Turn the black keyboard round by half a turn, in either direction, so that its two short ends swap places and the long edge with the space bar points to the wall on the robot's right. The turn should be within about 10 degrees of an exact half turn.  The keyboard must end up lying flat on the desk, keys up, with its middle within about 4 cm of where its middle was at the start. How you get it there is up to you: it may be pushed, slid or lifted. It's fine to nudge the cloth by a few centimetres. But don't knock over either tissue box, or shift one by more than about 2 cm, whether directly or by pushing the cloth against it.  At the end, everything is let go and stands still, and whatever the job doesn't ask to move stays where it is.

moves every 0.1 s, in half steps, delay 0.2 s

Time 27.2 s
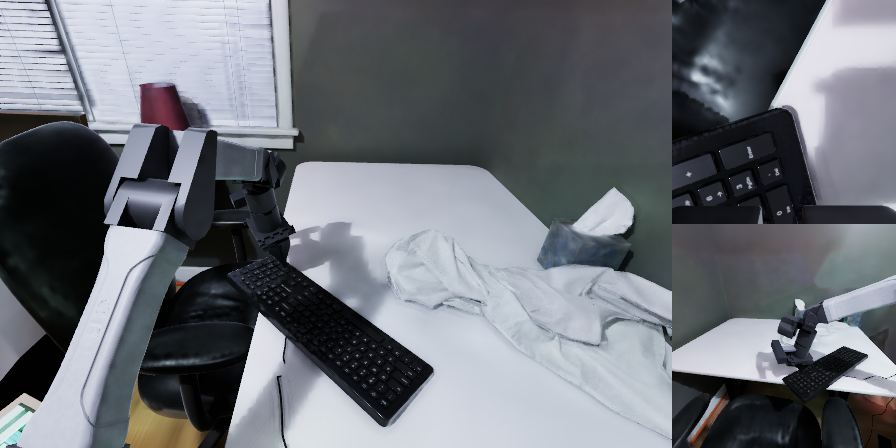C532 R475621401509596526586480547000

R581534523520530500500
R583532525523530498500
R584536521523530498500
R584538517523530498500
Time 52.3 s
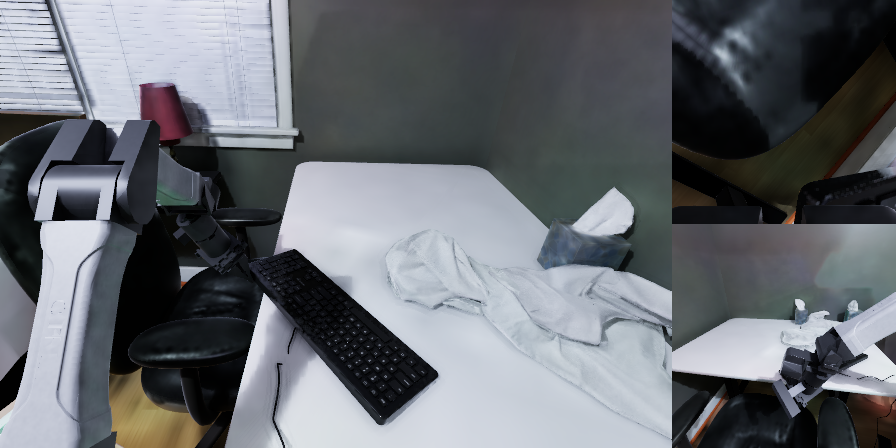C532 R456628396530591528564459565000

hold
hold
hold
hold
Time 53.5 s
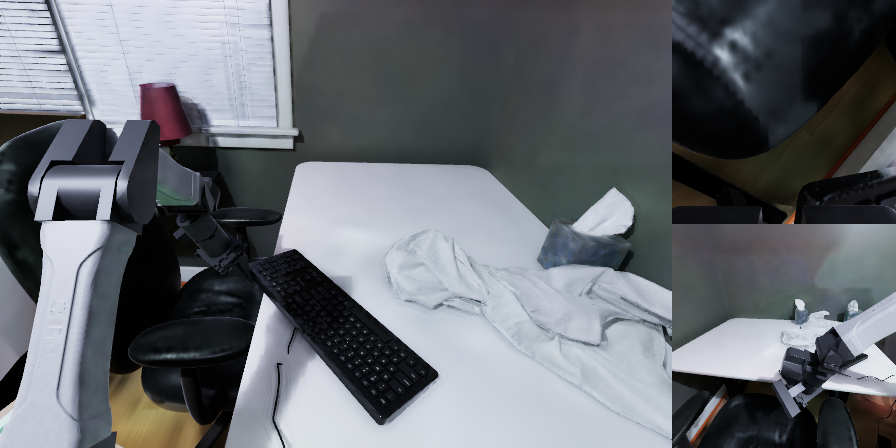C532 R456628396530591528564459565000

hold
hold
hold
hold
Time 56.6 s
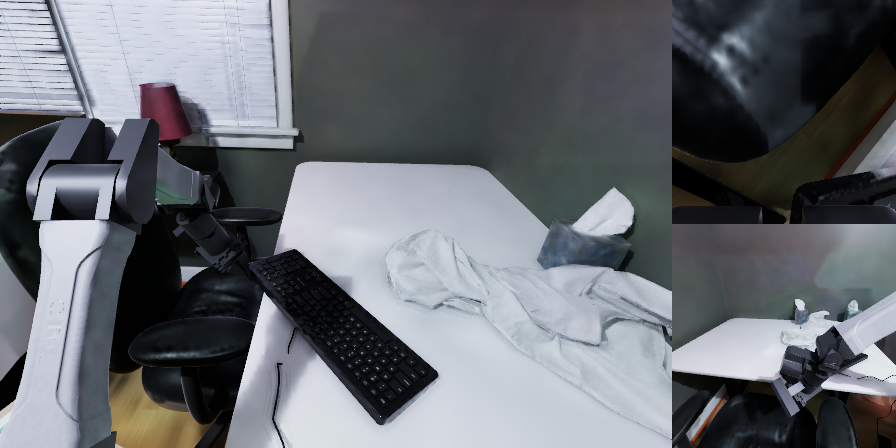C532 R455627397529591530564458564000

R501506492
R499500494500510512500
R499496494504520523500
R498494487504520521500
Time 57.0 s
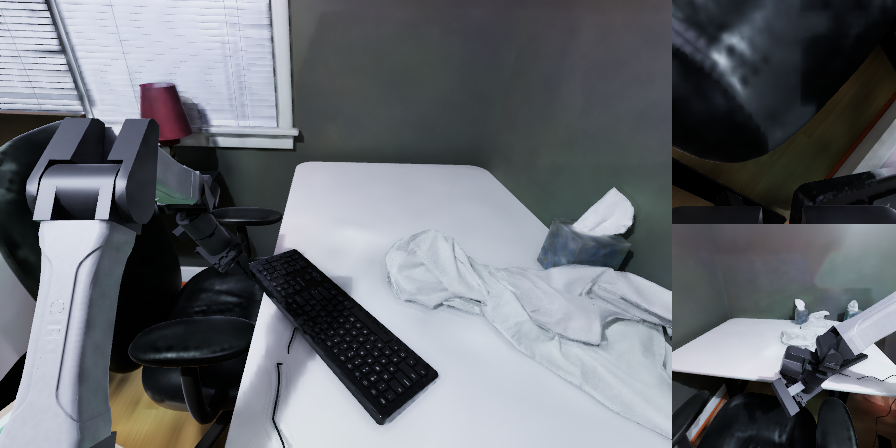C532 R455627397529591530564458564000

R499490482501514514500
R504490487501510506500
R511496494500508502500
R527502507502512502500
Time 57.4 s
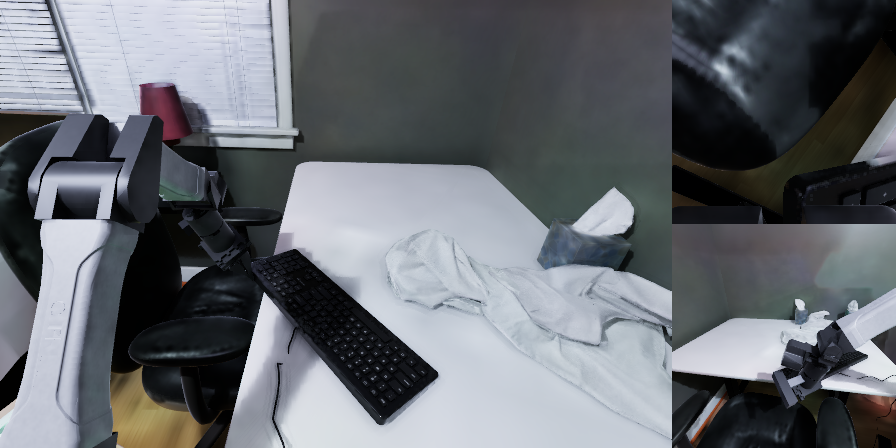C532 R456626396524592531571461558000

R541502520504516503500
R559500535509520504500
R575502546513522504500
R581516545513524504500
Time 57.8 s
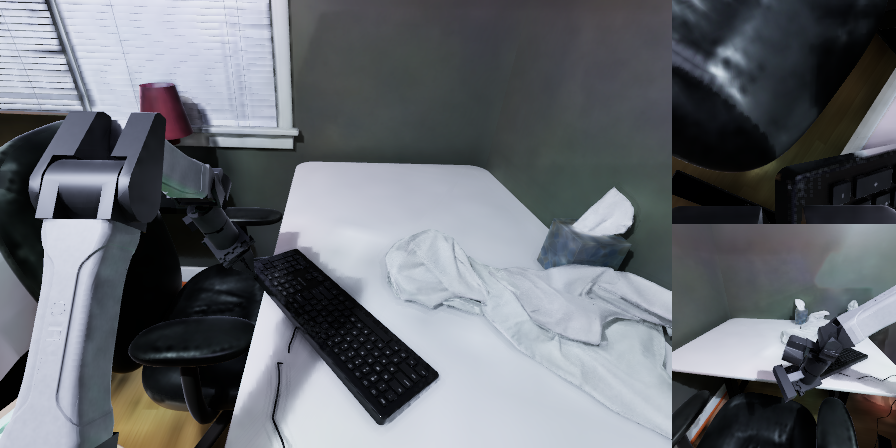C532 R459624398524592533575462554000

R574534542511522506500
R564546540511520508500
R558546541514518511500
R558542541518518511500
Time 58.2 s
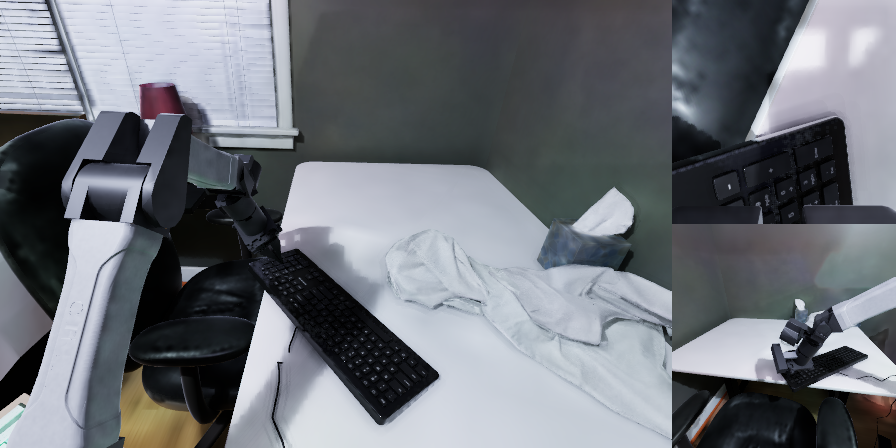C532 R473620404527588538581457541000

R559536543520518512500
R563534546522520512500
R563532546522518512500
R563534542523518510500
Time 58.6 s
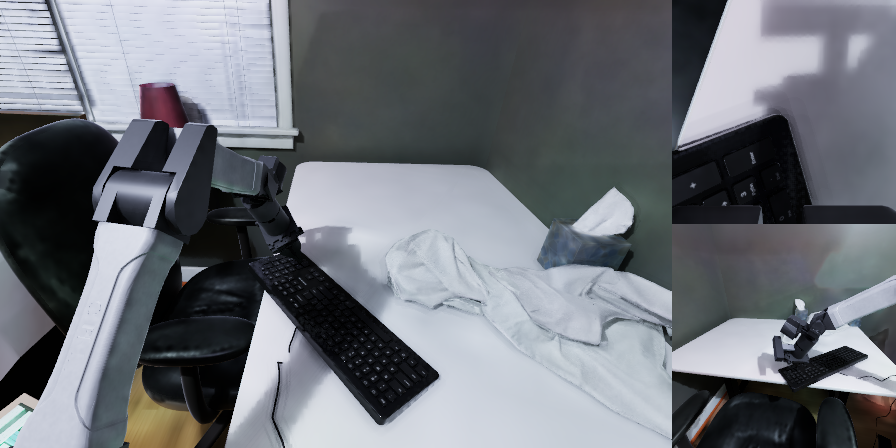C532 R483621408528586543586458529000

R562536538523518510500
R539536530517512509500
R518536524509506508500
R468536519500496510500
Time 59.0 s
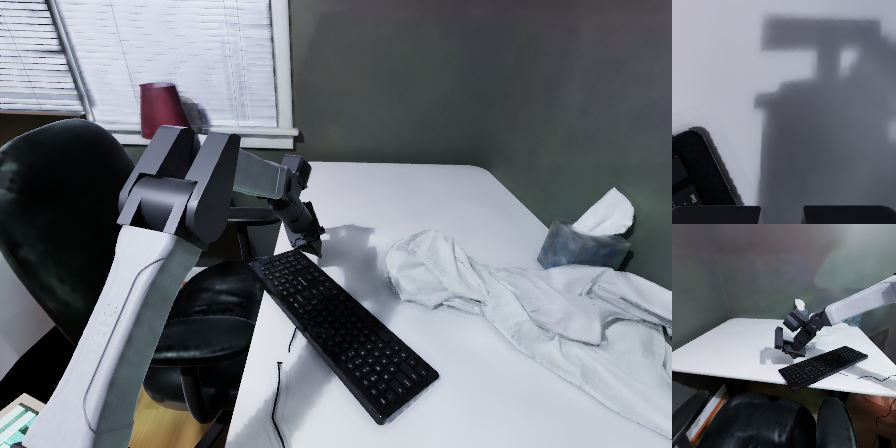C532 R495621412529581550590458515000

R430536514494490513500
R421522508490488512500
R421506500486490510500
R440474493487490516500
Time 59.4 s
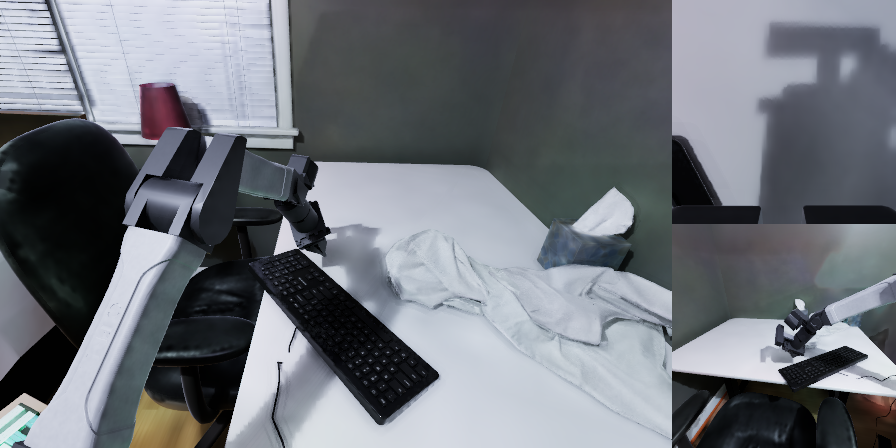C532 R495621414528581552591460514000

R463442491490492521500
R479426494497494518500
R485422495502498513500
R520448459489500506500
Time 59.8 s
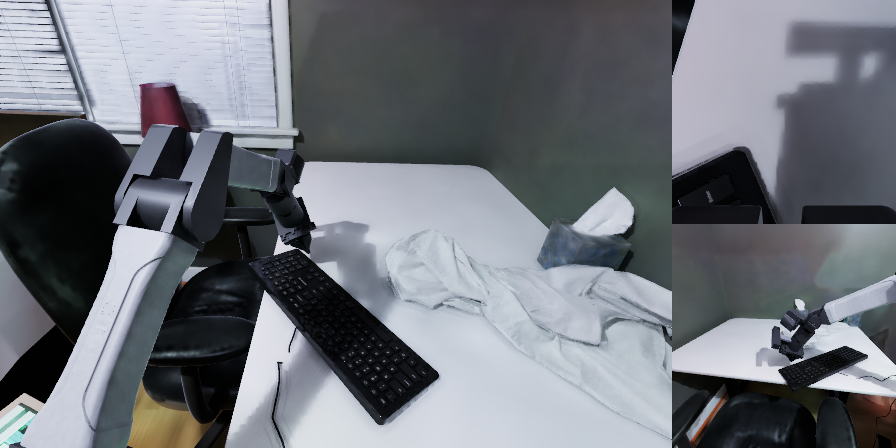C532 R486618414519584551592466521000

R553474430475502504500
R585494402463502503500
R603502381457502502500
R607506371457502504500
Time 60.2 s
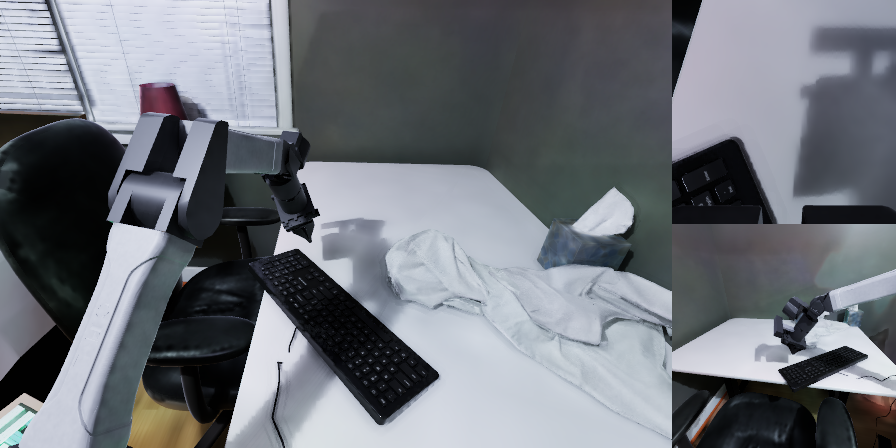C532 R489610411517586548593469521000

R602510366456500506500
R599508368462500507500
R601508370466500508500
R603508368470500507500
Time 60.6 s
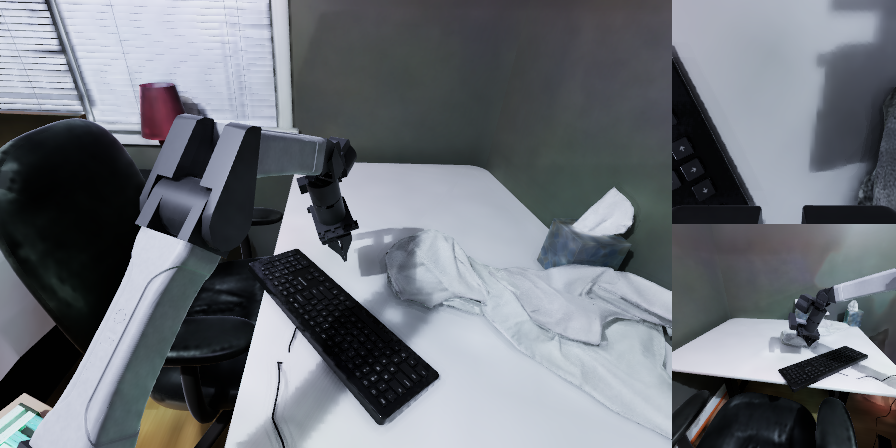C532 R510610392519593532594474520000

R605506371474500507500
R604504377481500505500
R603502381483500503500
R600504388488498500500
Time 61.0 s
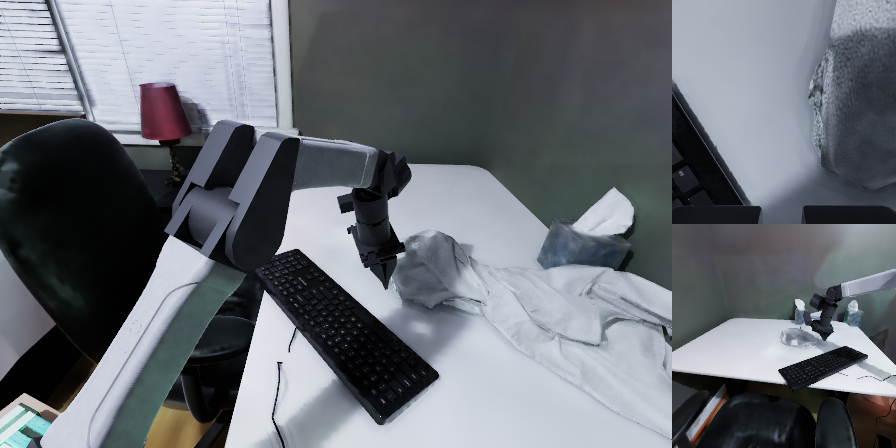C532 R529610371519596520596478517000

R597504394490496498500
R591516403490494498500
R588528410491492496500
R563544442490484500500
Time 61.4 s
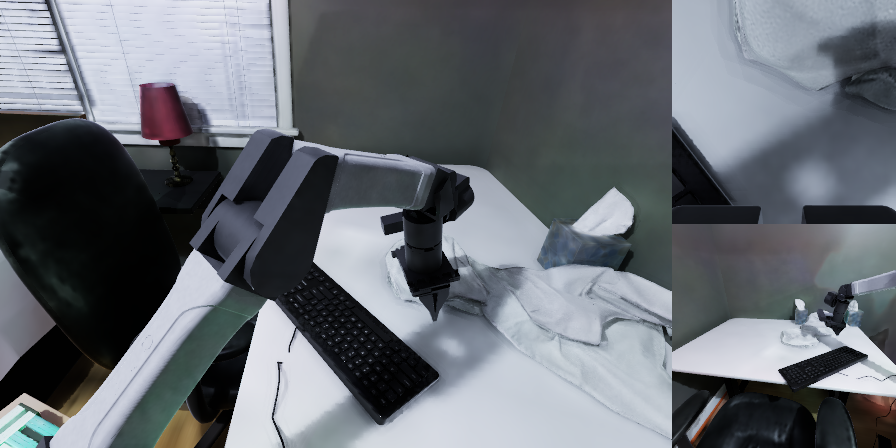C532 R547610352521597514597477512000

R542562471489476502500
R521562496491476502500
R508556512493480503500
R502546513495486503500
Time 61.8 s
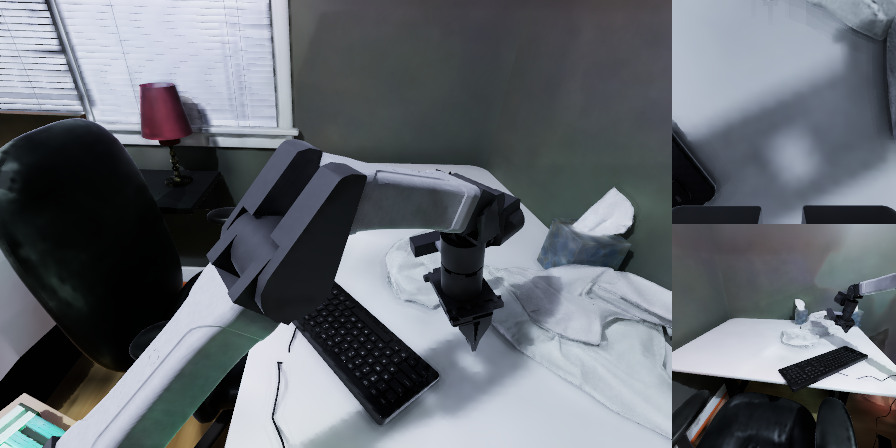C532 R557611340523597512596476515000

R498546512495490505500
R494546509495494507500
R494546509495494507500
R494542509495496505500
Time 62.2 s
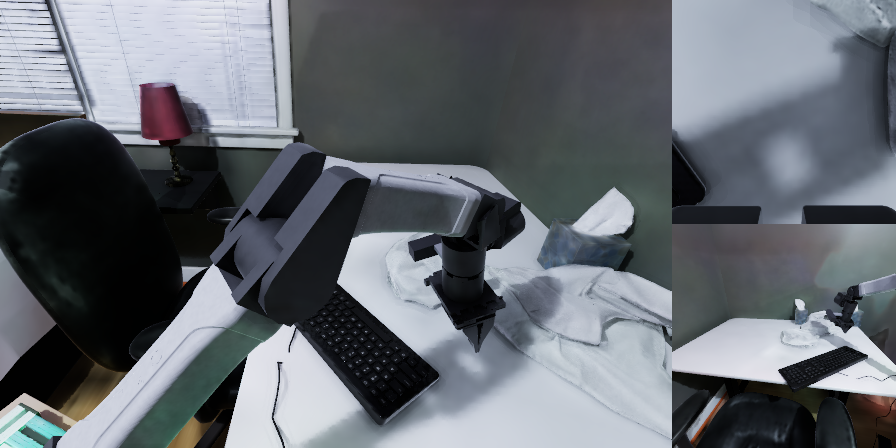C532 R558612340523597512595475520000

R498522510
R502500511
R506490509
R508488503
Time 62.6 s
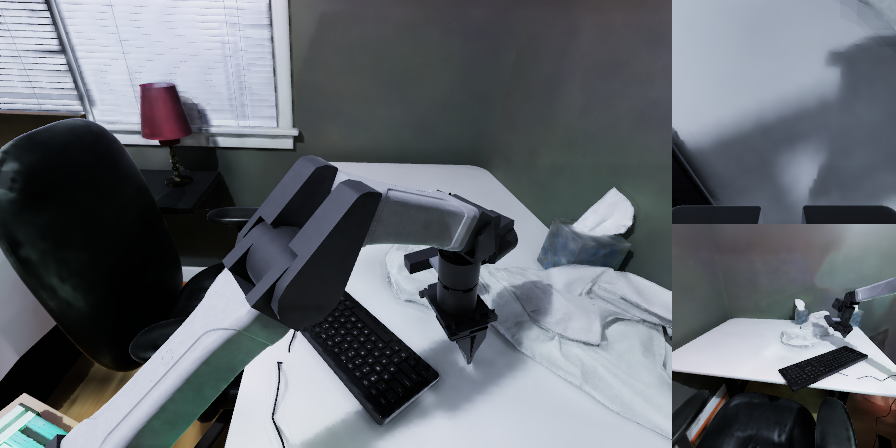C532 R557619340519598509595480523000

R508490501
R504492501
R502494498
R500494498
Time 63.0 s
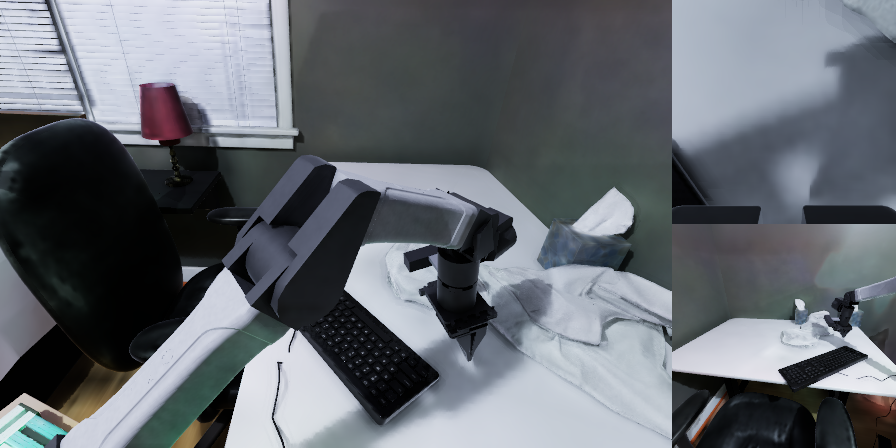C532 R557618341520597510595478523000

R500496498
R500496498
R500496498
R500496498
R500496498
R500496498
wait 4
R498472498502500498500
R500448498503500496500
R462448509499498504500
R423448520493496515500
R380460531490492523500
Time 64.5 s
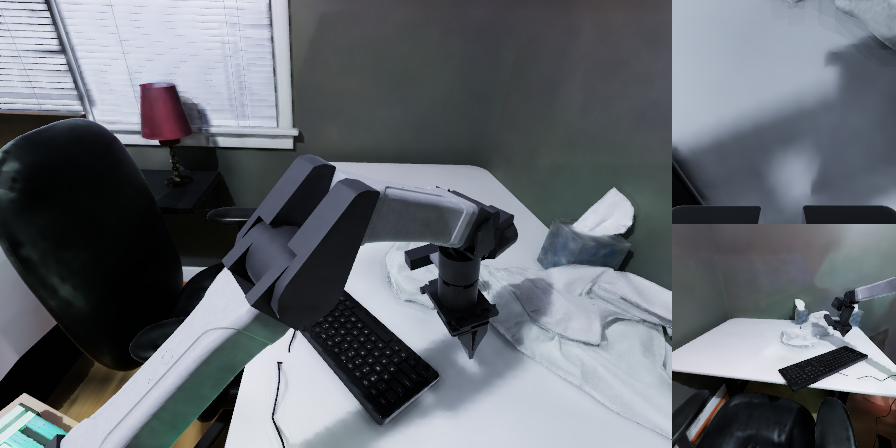C532 R558617342521597511595477523000

R352476540487488526500
R334486539485486526500
R326496527483488527500
R325500525485486524500
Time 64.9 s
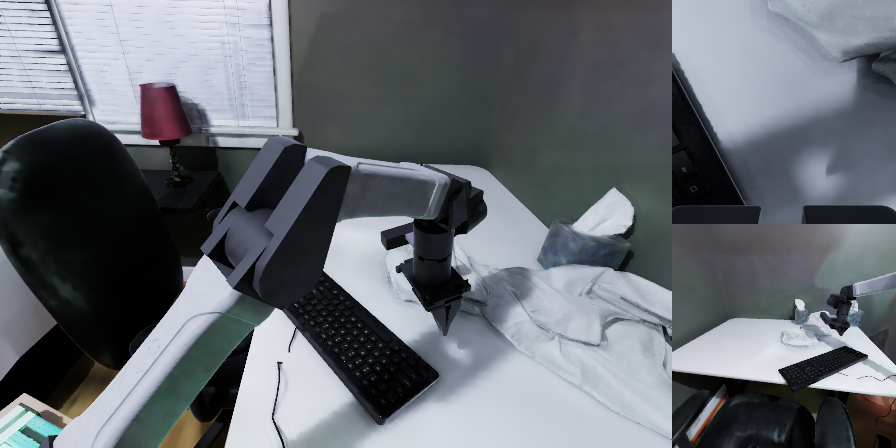C532 R545611349515598509594483530000

R327500523486486520500
R327498525489482516500
R331494532494482511500
R336494531496480509500
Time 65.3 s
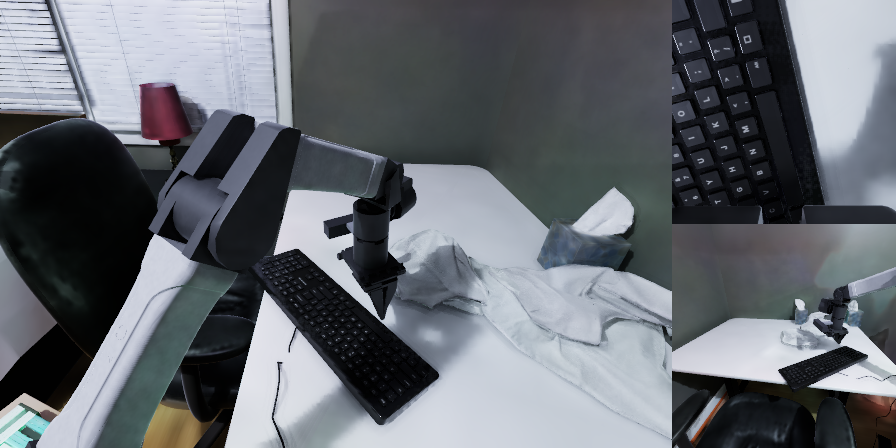C532 R519612357506600503591493542000

R342496532499480508500
R351498534499480506500
R357500535501480504500
R368512533501482504500
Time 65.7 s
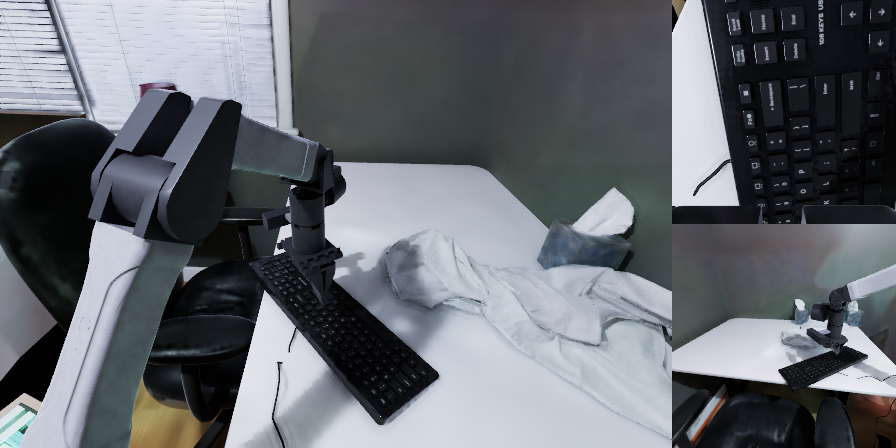C532 R494611364503600500583498556000

R375524530501484504500
R412538516501496504500
R444550506501506504500
R475548493499510504500
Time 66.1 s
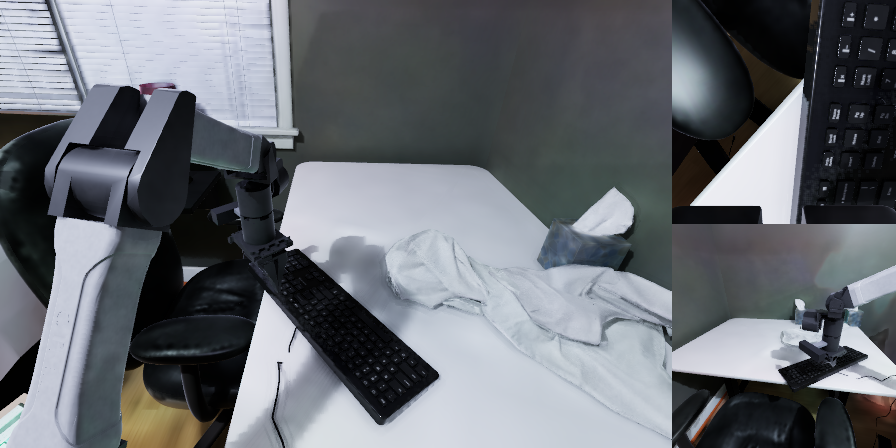C532 R473612372502600500574498567000

R490540488497510504500
R492534486495508503500
R495532483493506503500
R495532481493506505500
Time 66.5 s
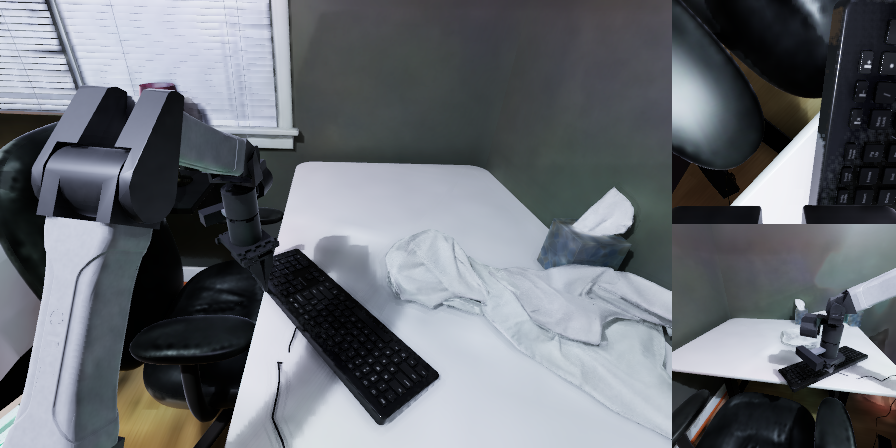C532 R468614374502600503575496566000

R496532479491506504500
R495526481493504505500
R496520489495502503500
R497512493
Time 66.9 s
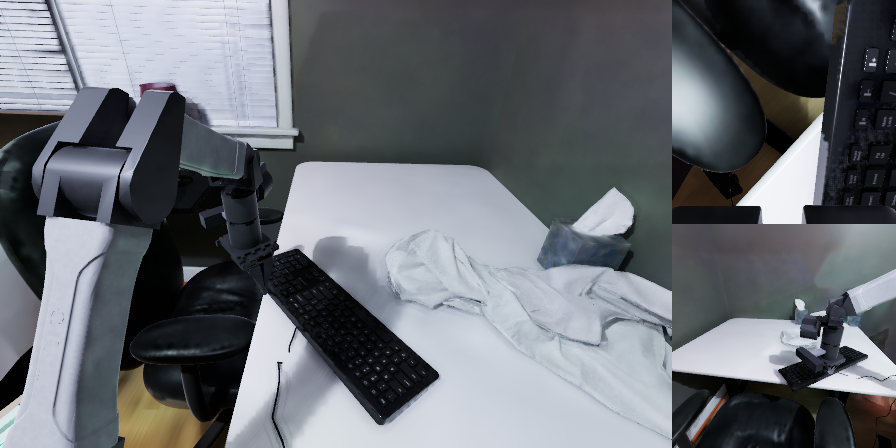C532 R468616373502600502576497565000

R500504500
hold
hold
hold
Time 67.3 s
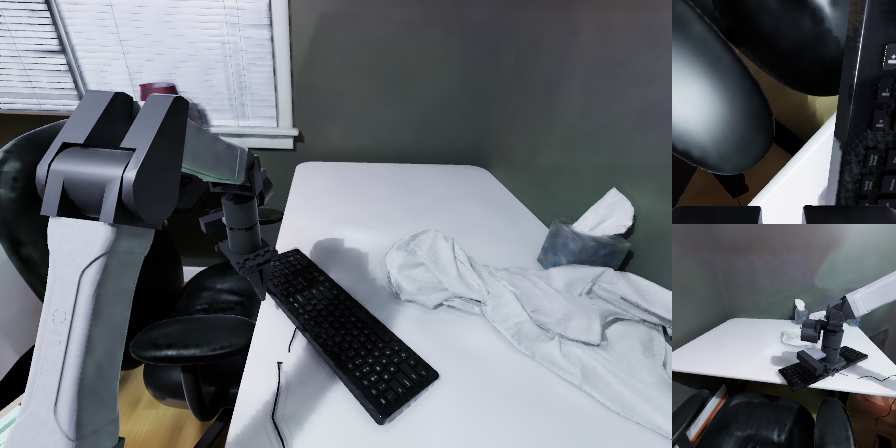C532 R467618372501600501576499564000

R502506500
R504512501
R506516503
R508520501
R508520503
R508518503500502500500
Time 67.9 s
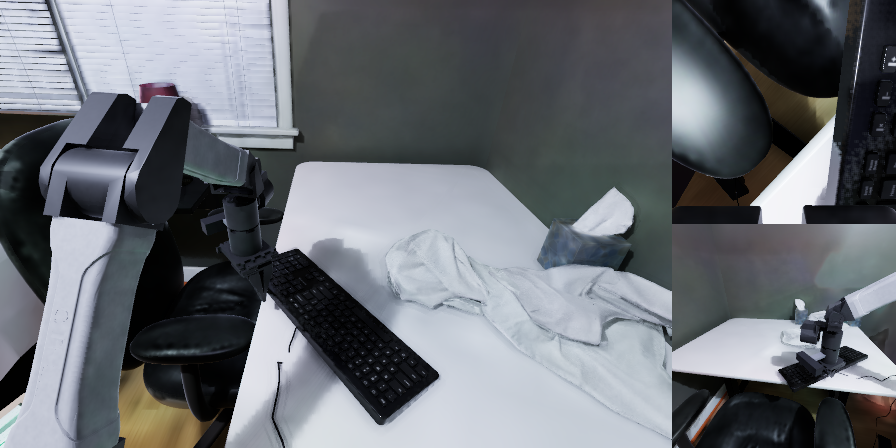C532 R467619372501600501577499564000

R507516505
R507516505
R507516505
R507516507
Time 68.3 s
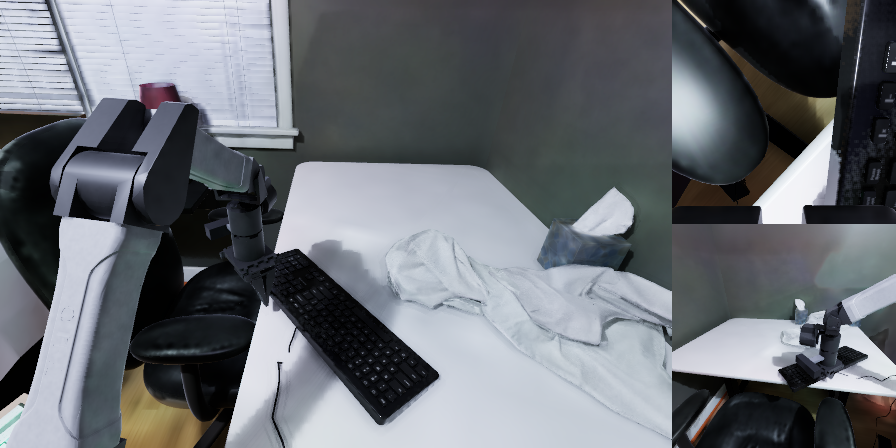C532 R468623372501600500577499564000

R505512505
R503512505
R502512502
R502516502
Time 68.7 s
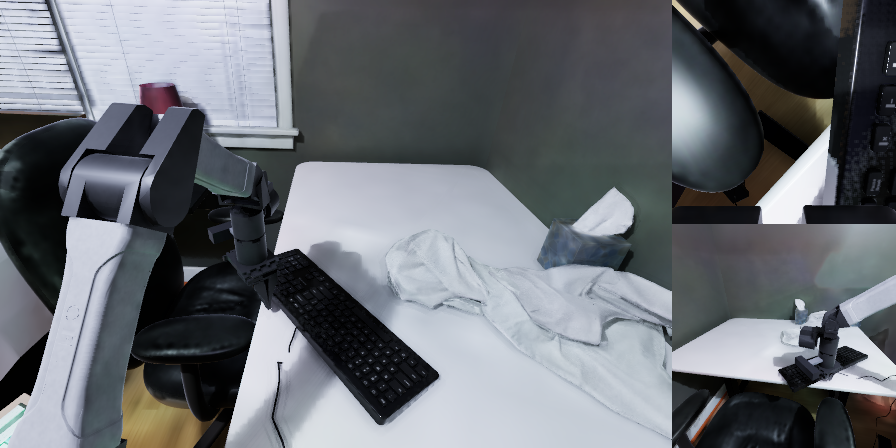C532 R469625373501600500578499563000

R502520500
R502516500
R502514500
R502514500
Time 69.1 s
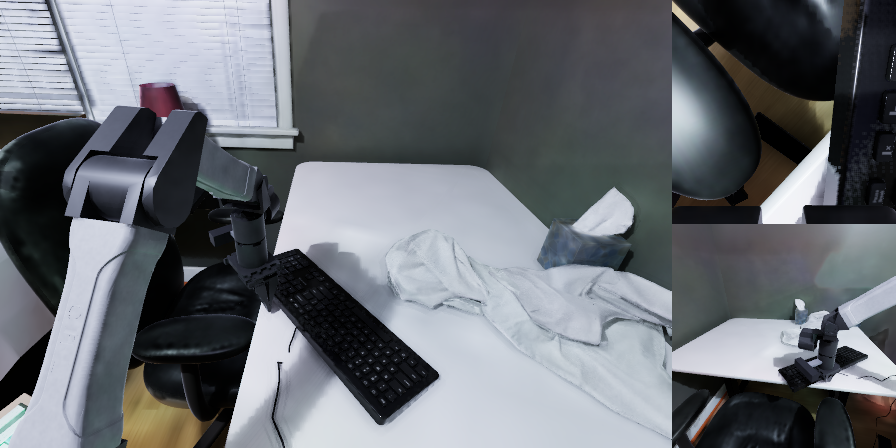C532 R469627373501600500578499563000

R502516500
R502518500
R500500500
hold
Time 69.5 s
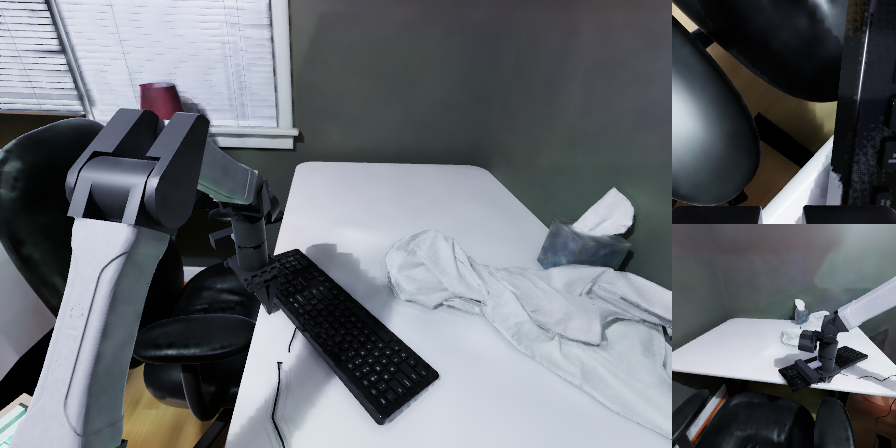C532 R469629373501600501578499563000

R500498500
hold
R500494500
R500492500
R500492500
R498488500
R498490500
R502486500500500500500
R504484503
R508484510500502500500
R515484517502504498500
R522484522502506498500
R526482525502506498500
R528482525503508496500
R530482526503510494500
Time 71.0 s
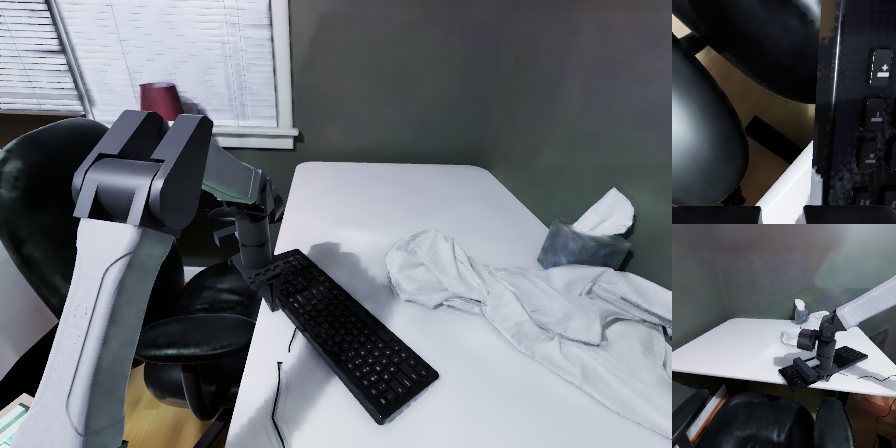C532 R471628375501600502579498562000

R537482529505510493500
R552480540510512490500
R564480550514514488500
R573480556517514485500
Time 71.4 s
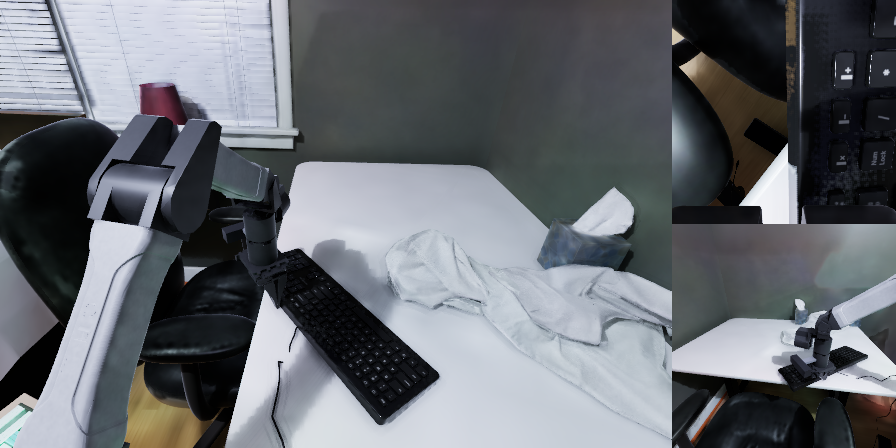C532 R473628377500600502581499558000

R561480546515510484500
R547480533511506484500
R536480527509502485500
R534482527509502485500
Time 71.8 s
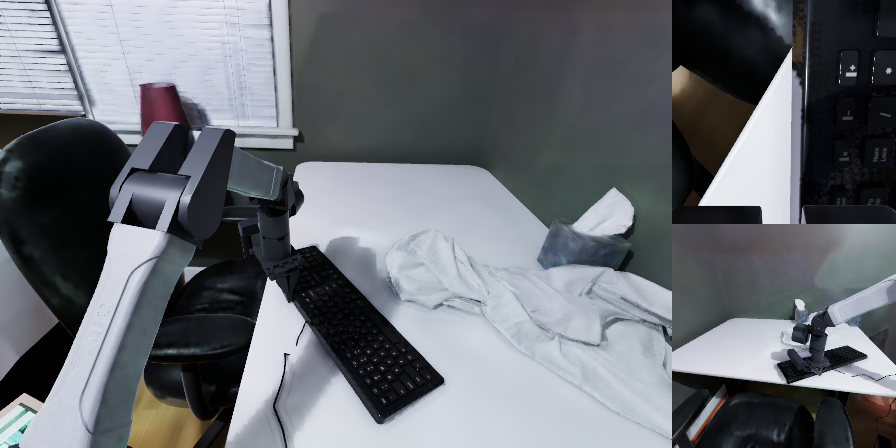C532 R478628382500600506585497553000

R534482527509502485500
R534482527509502485500
R531482522509502485500
R523484516506500487500
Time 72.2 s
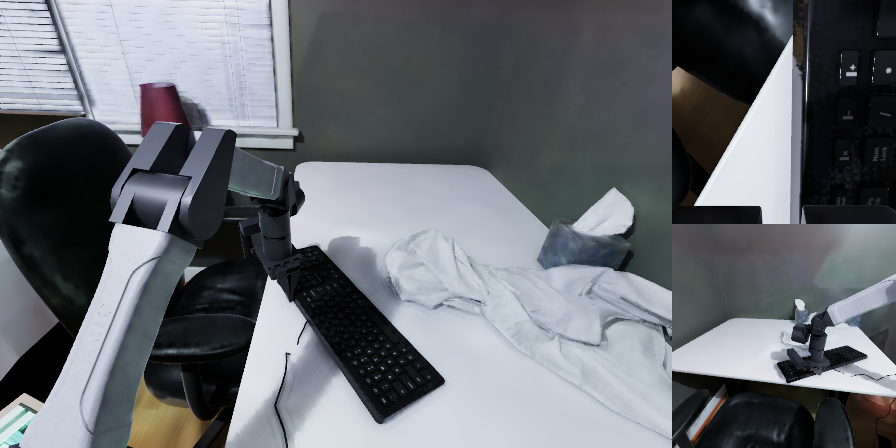C532 R479628382501600506585496552000

R516488511504500491500
R511490508503498494500
R505492505
R502496502
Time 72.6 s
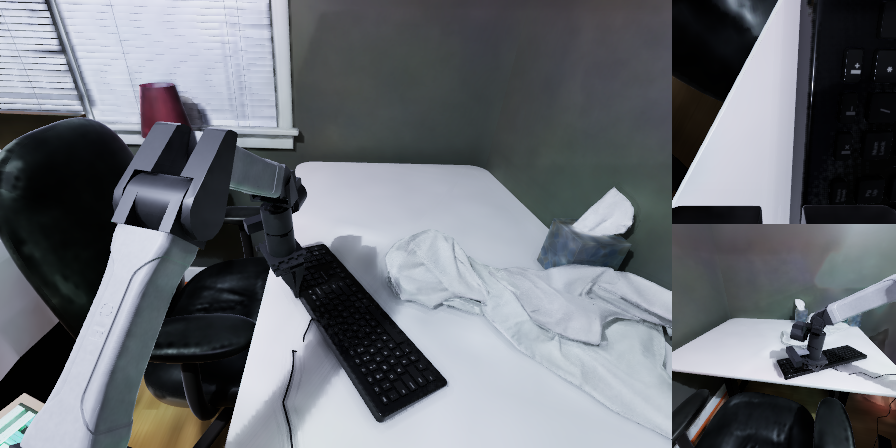C532 R482627384506599508586490551000

R500496502
R500496502
R500496502
R500496502
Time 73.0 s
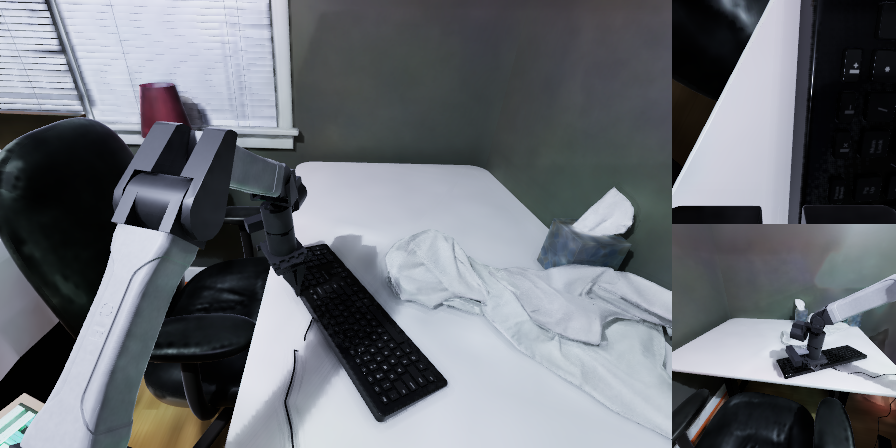C532 R482627384507599509586489551000

R500496502
hold
hold
hold
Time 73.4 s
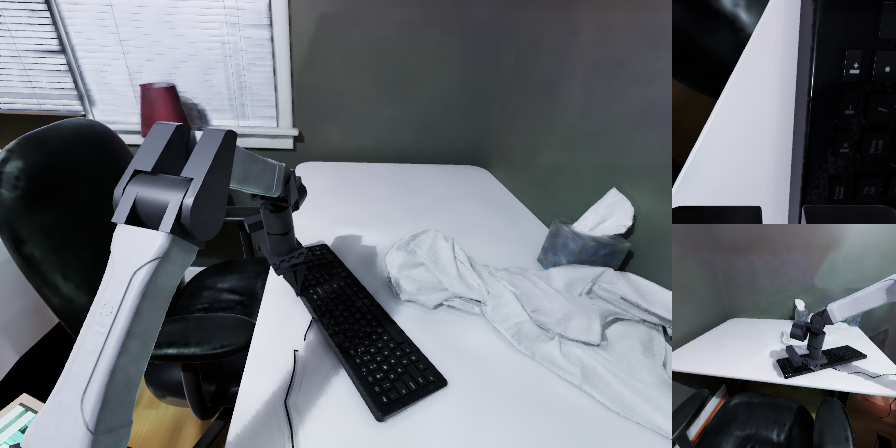C532 R482627384507599509586489551000

hold
R500496502
R500496502
R500496502
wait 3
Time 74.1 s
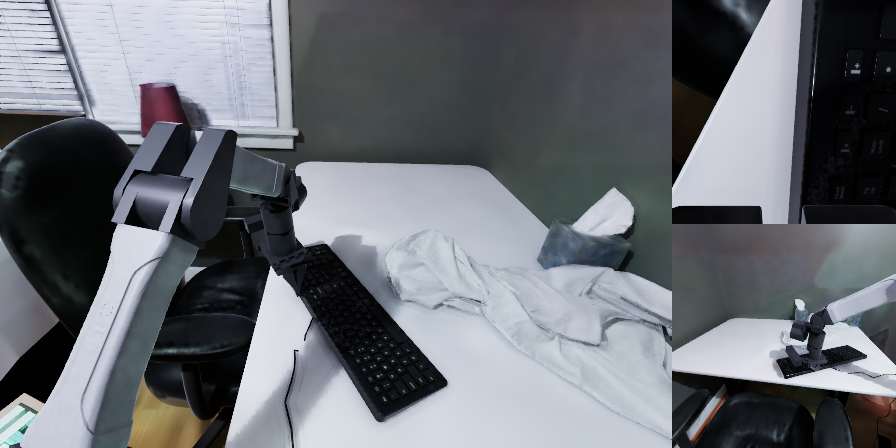C532 R483627385507599509585489551000

hold
R516500513506508499500
R530504524511516498500
R539504530513520498500
R540510528511520498500
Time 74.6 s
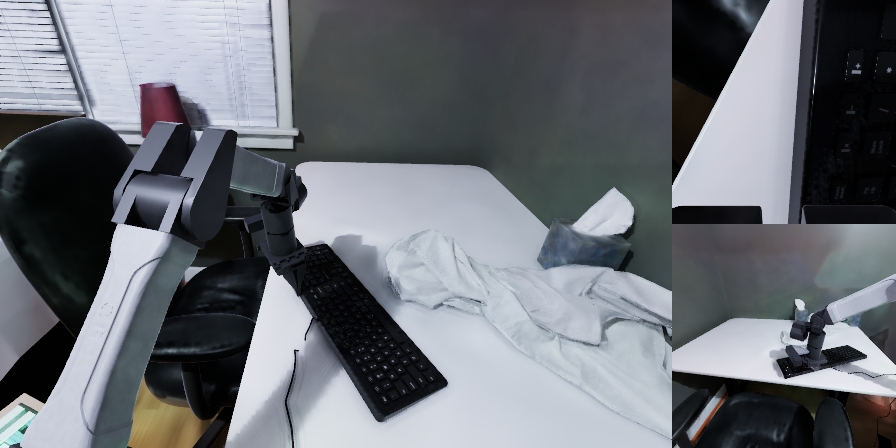C532 R483626385508599510585489551000

R531520518506520501500
R517528505501518504500
R505534495496518509500
R499536492496518511500
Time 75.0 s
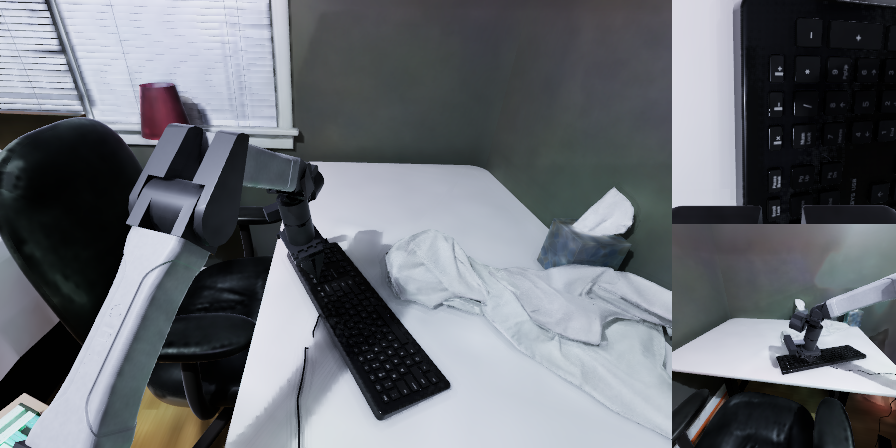C532 R494623392514597520588478542000

R501536492498520510500
R503534492500520510500
R503534492500520510500
R505534495502520511500
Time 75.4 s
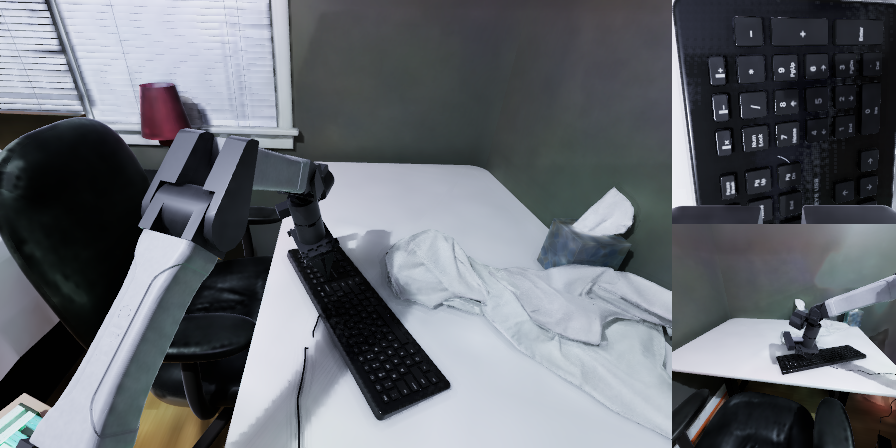C532 R499623394517596523590476536000

R505534497502520509500
R505534497502520509500
R493536495500516510500
R481538490496512511500
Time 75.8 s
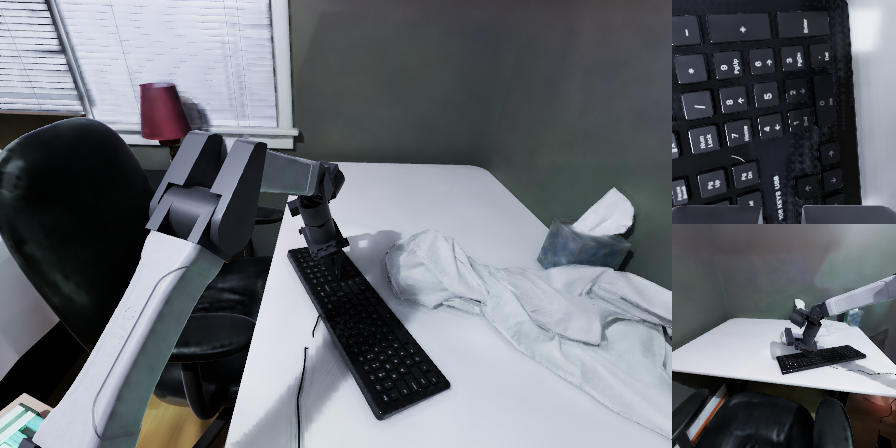C532 R504622395520594528592472528000

R441532477486504522500
R406526467478500531500
R397508463474498532500
R394490458472496531500
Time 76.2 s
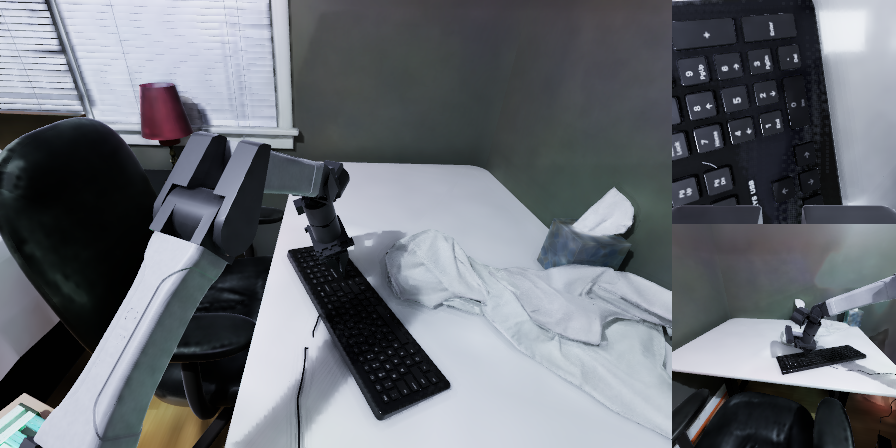C532 R506622396522593530593471524000

R401464462478496529500
R412446461483498525500
R426438460488500522500
R437422468494502519500
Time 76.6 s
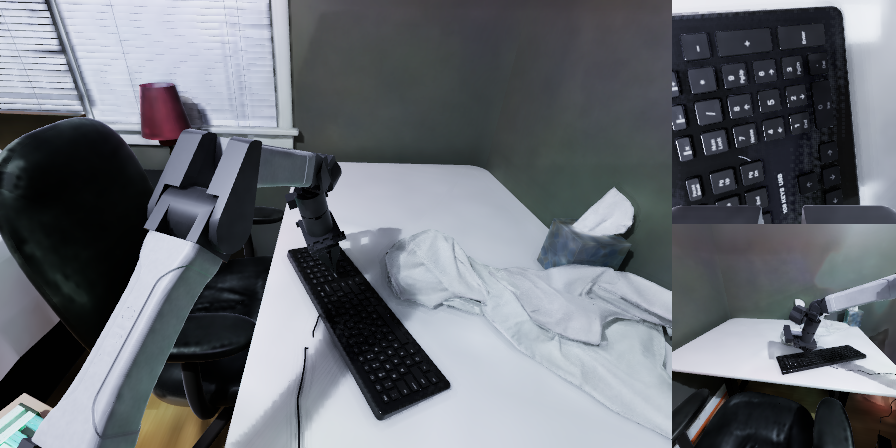C532 R501619395518595525593475528000

R478434453493502517500
R515456432489504518500
R552482404482506519500
R583496381478508518500
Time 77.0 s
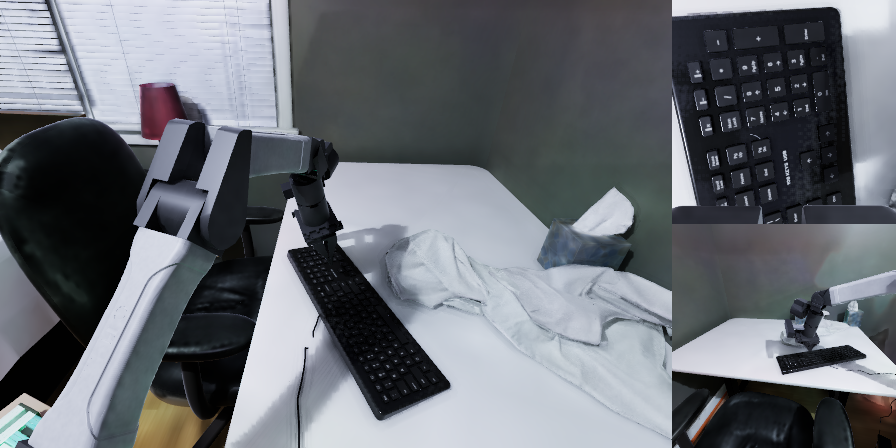C532 R500611393518595525593475528000

R595498371481510517500
R590496376485508518500
R582496383487504514500
R579496388492502513500
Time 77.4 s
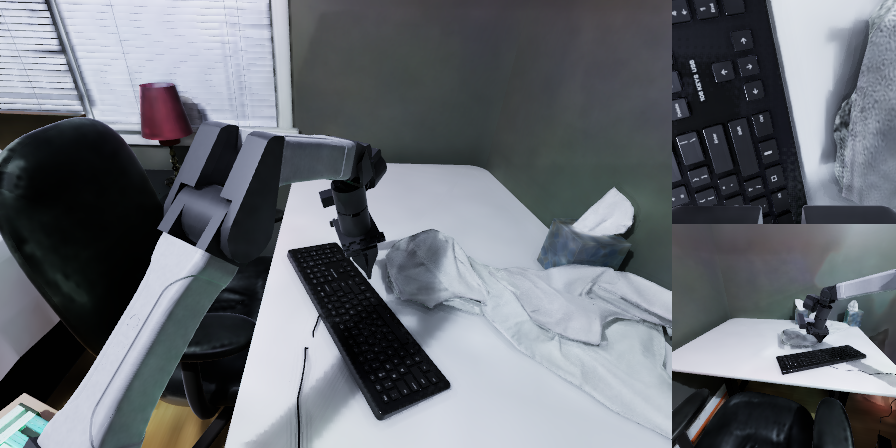C532 R522610378521596519595476520000

R578496396494500509500
R580498405499500506500
R578508419502498502500
R579522433504494499500
